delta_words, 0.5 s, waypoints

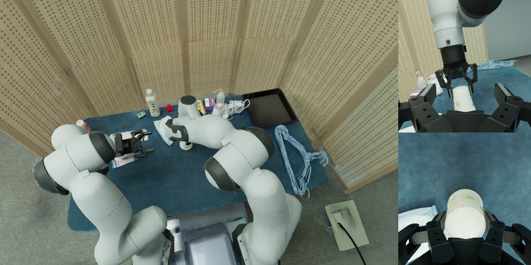R -85 1079 627, -8 100 -2, 23 0 -97, 56. L -253 984 554, 97 0 23, 22 18 -96, 85. Camera 1185, -1 85 52, 100 1 0

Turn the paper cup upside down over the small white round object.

R right 6 down 8 away 3 tipaway 1 tipright 5 close 1 L right 0 close 1
